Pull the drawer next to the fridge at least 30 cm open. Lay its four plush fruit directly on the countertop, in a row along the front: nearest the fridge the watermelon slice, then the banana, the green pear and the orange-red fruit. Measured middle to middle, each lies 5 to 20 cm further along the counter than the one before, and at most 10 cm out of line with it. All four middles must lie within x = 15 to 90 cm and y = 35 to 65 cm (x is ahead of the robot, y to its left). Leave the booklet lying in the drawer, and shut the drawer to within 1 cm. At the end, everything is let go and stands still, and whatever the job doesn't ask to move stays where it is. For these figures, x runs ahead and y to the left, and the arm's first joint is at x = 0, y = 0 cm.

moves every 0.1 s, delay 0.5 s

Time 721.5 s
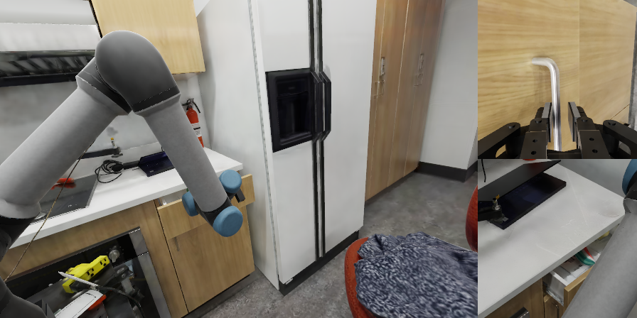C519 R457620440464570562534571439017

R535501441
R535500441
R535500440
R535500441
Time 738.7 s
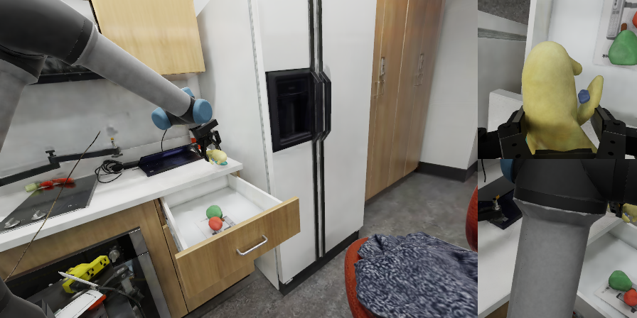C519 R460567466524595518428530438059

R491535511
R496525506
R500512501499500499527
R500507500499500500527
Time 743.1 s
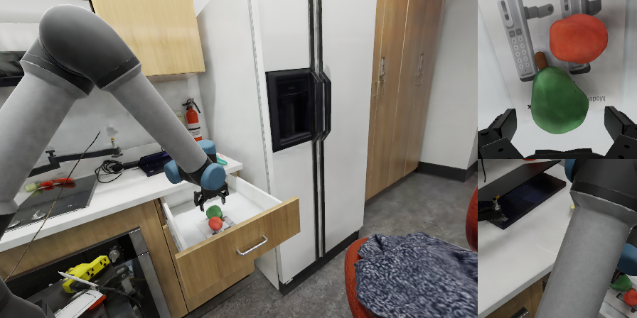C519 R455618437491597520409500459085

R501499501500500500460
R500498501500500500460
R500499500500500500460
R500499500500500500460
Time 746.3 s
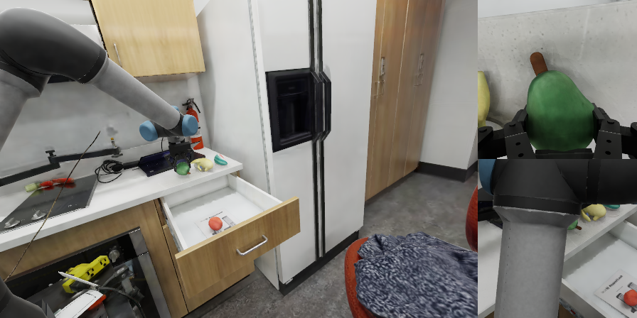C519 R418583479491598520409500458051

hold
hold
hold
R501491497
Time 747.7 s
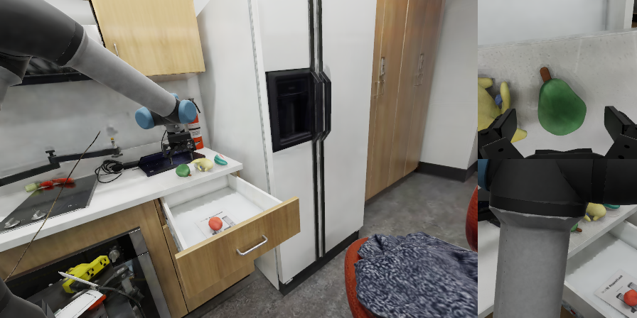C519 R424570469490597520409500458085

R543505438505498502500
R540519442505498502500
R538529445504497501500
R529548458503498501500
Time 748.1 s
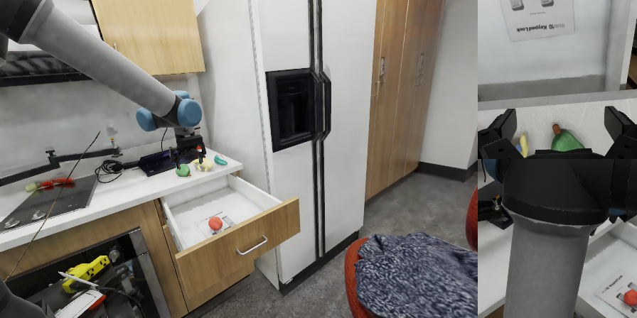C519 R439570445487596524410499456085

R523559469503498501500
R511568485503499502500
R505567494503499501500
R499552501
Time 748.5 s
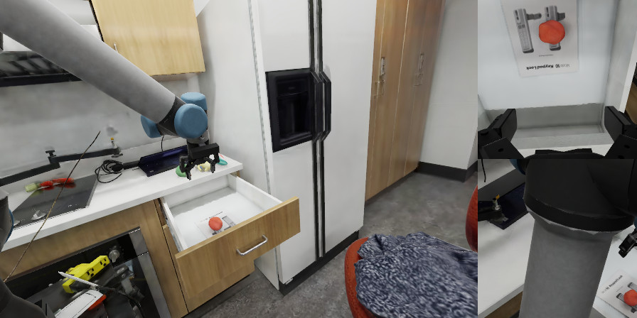C519 R454575423484595529412499453085

R498538502
R499517502
R499507501
hold
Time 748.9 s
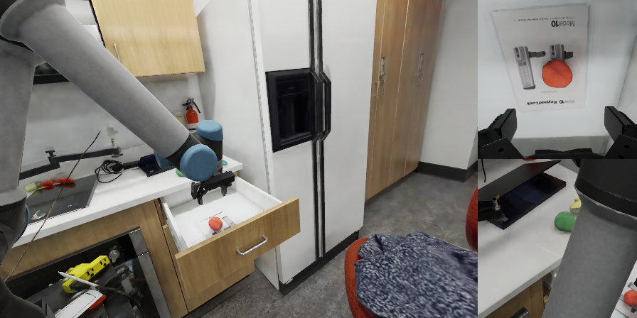C519 R461596413482593532413500451085

hold
hold
hold
R499505504
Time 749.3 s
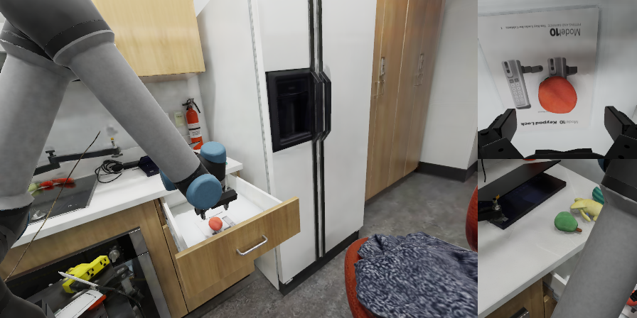C519 R461609413482593533413500451085

R497512507
R495525512
R493534515499499500500
R493535514
R494530511
R496520507
R498515505
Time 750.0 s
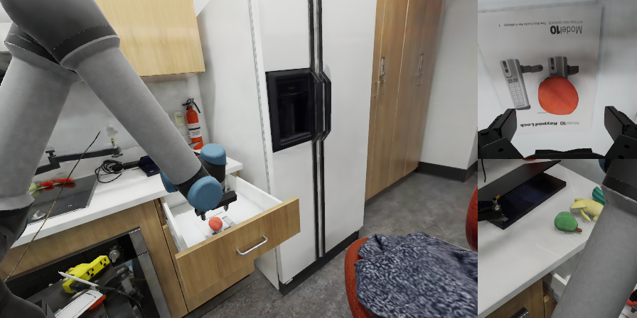C519 R460612415482593533413500451085

R499507503500500500460
R500503501500500500460
R500500500500500500460
R501500500500500500460
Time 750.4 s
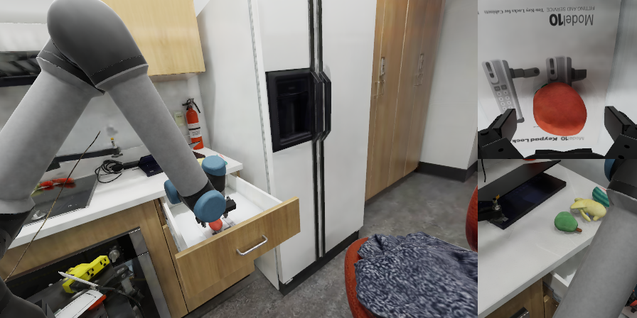C519 R458623419481593532413500450085

R501499500500500500460
R501499500500500500460
R500500499500500500463
R500500500500500500463
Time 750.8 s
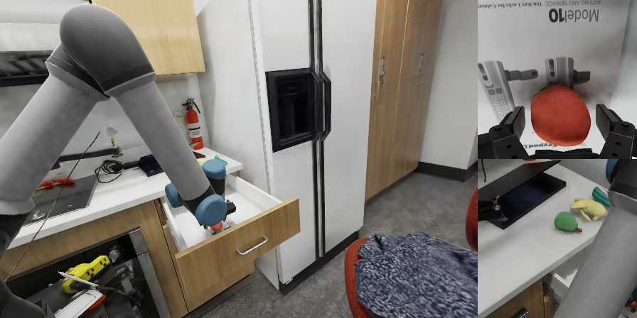C519 R457625420481593532413500450061

R500500500500500500463
R502490498
R503480496
R505458491
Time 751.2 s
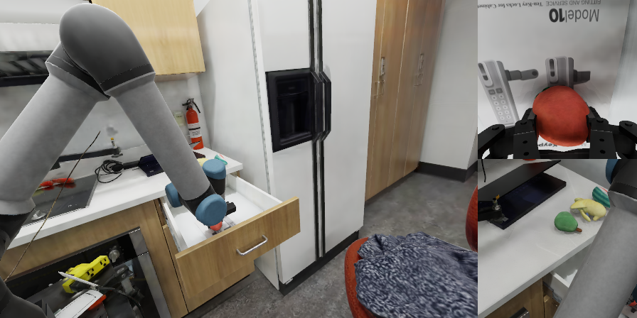C519 R457625420481593532413499450037

R506445488
R507431486
R507428487
R501424491
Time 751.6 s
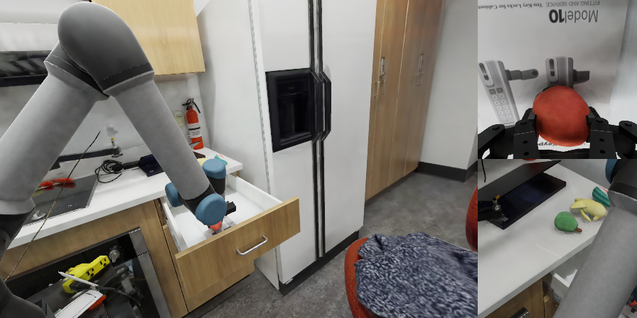C519 R457623420481593532413499450037

R495424496
R480431511
R468439522
R453459537
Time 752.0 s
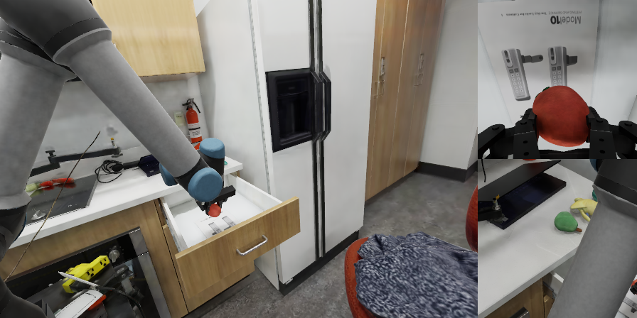C519 R460603416481593532413499450037

R448473543
R443490549
R443497550
R443504551
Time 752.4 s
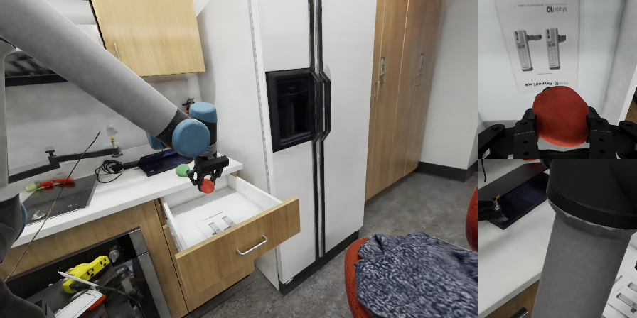C519 R456577416481593532413499451037

R443505551
R443506550
R443506550
R444511550
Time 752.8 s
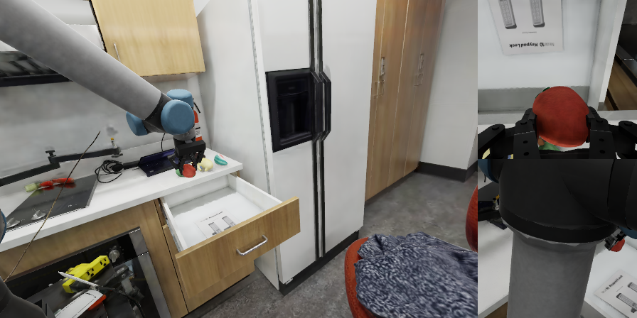C519 R437568432481593532413499450037

R445516549
R459528537
R473536524
R489533510
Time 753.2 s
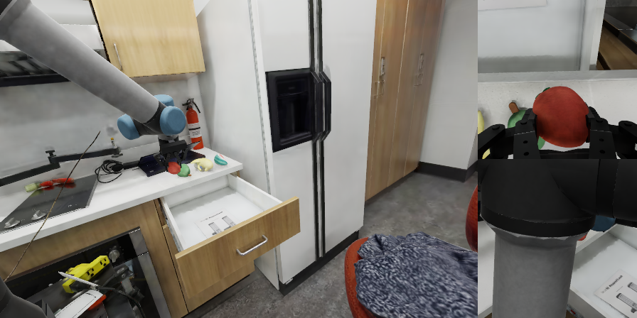C519 R416570450481593532413499450036

R495524505
R499512501500500499540
R499507500500500500540
R499503500500500500540
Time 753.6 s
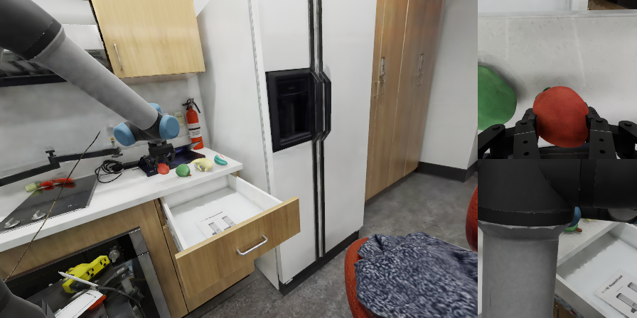C519 R399577466481593532413499450036

R499503500500500500534
R499503500500500500521
R499502499500500500508
hold
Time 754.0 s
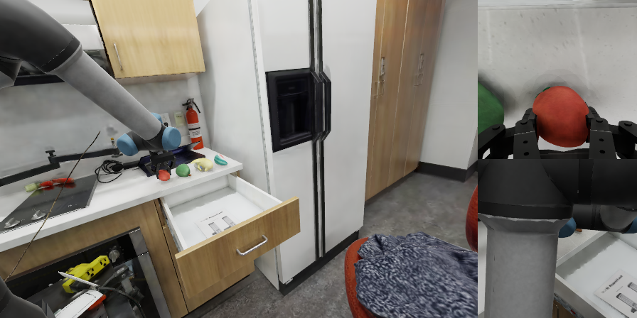C519 R397584468482593532413500450040

hold
hold
hold
R502490497
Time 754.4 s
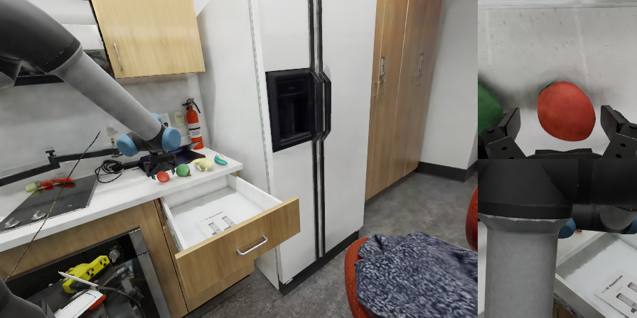C519 R397584468482593532413500450078

R504480493
R515466480
R524459470
R540472456502500501500
R549491449504500502500
R556505444505500503460
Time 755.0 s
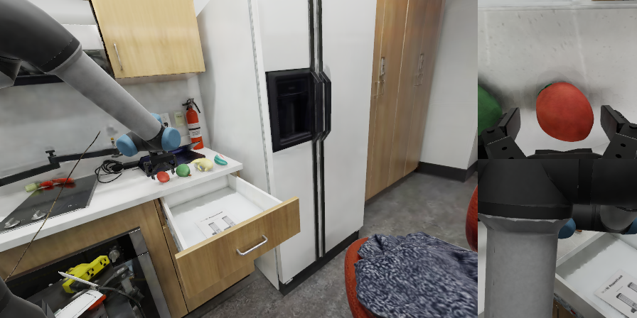C519 R397583467481593532413500450078

R555505445506500503460
R555505446507500503460
R555506446507500503460
R555505446508500504460
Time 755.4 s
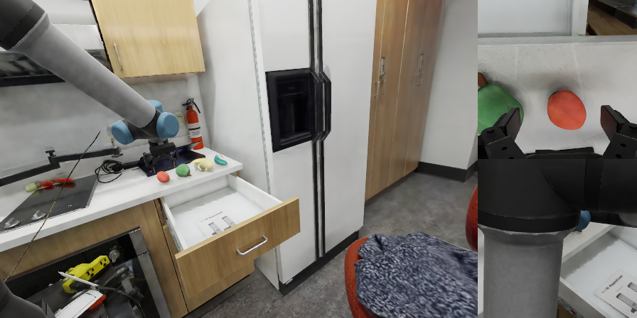C519 R407573455481592533413500450078

R555505445508500504462
R555505445508500504475
R555506445508500504491
R554506445508500505500
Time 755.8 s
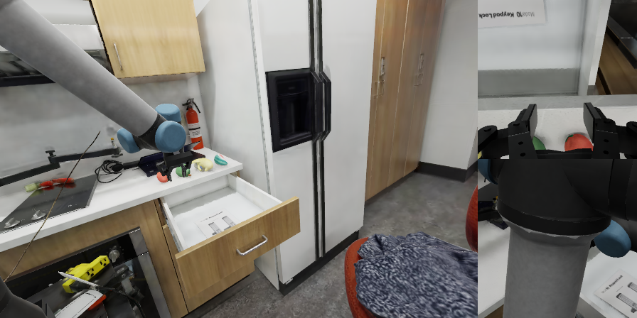C519 R427576435477589539413500450042

R554506445509500505500
R554507445508500505500
R555507445508501504499
R556508445507501504499
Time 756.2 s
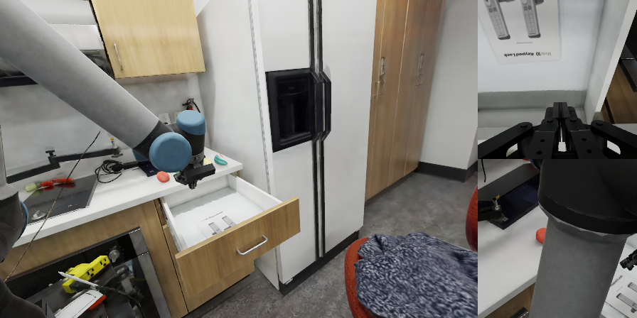C519 R447578415473584548413500450001

R556508445507500503499
R552521450507500503499
R548534455506500503499
R531553474505500503499
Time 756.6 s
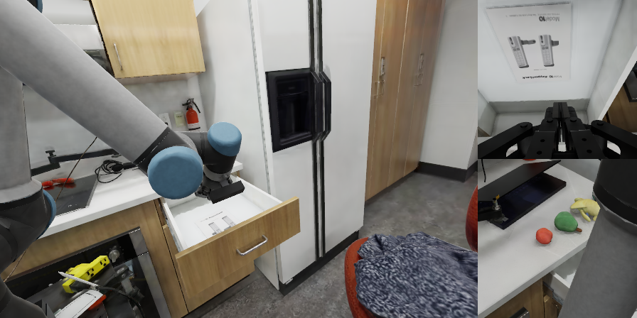C519 R466581394468576556413499450001

R518561490504500502499
R503553503
R500538505
R499517504
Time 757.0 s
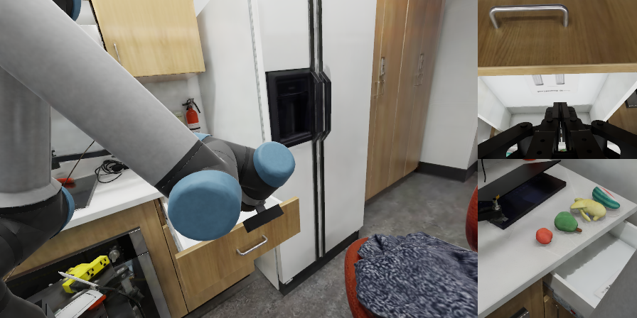C519 R485587375465570562413500451001

R500507502
hold
hold
R497499507
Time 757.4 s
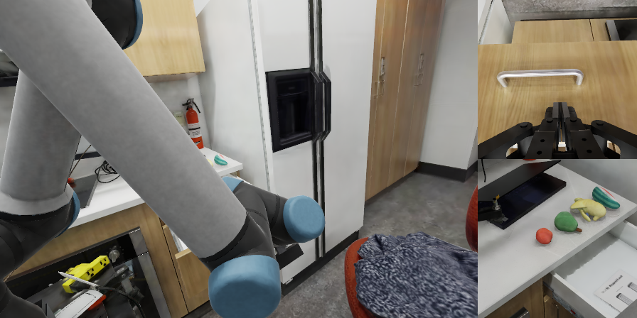C519 R491606371463566565413500451001

R493499513
R485499525
R481499533
R474499546
R469498554
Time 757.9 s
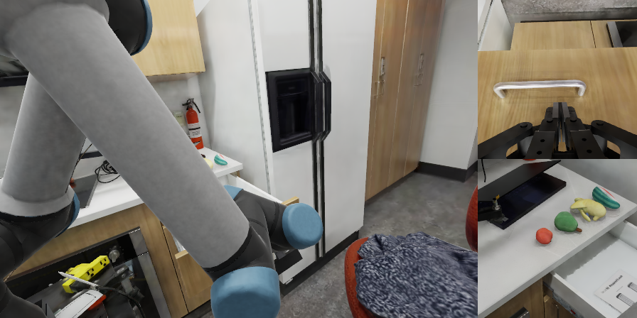C519 R491609372463566565413500451001

R464499561
R462499563
R461500564
R461499564
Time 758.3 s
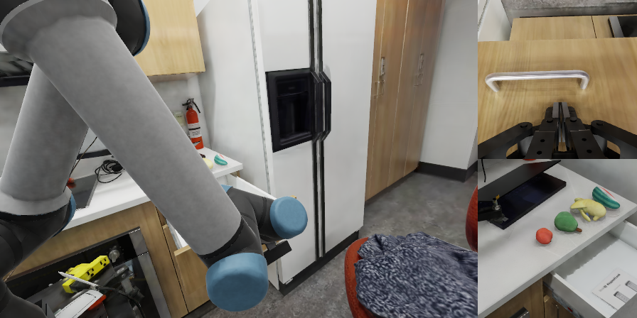C519 R485610381463566565413500451001

R461500564
R461500564
R462500564
R462499563
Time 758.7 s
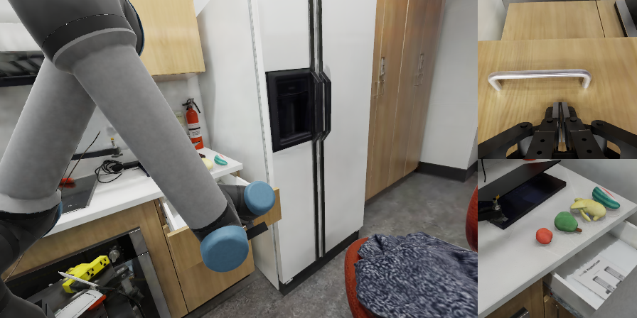C519 R474609403464566565413500451001

R463500563
R463500562
R467500555
R471500548
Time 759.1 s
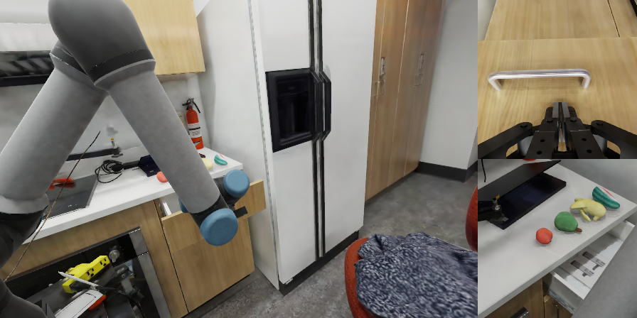C519 R460609426464566566413500451001

R478500536
R483500528
R490500517
R493500513
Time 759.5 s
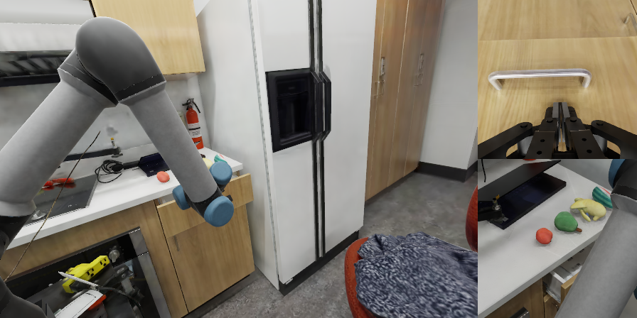C519 R447609448463566566413500451001

R497500506
R498500503
hold
hold
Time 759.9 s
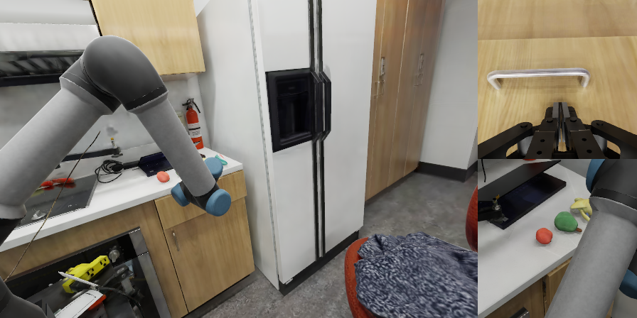C519 R439609461463566566413500451001

R504496494
R508491487
R514476477498500499540
R517463471496500498540
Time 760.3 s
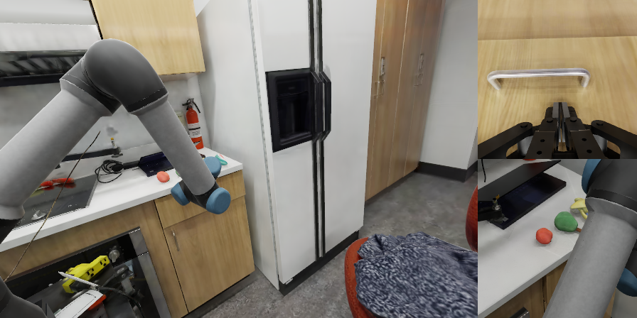C519 R438609464463566566413500451001

R516445475492500495540
R513436481489500493540
R508429489486500491540
R505429491485500491540
R504432495487500491532
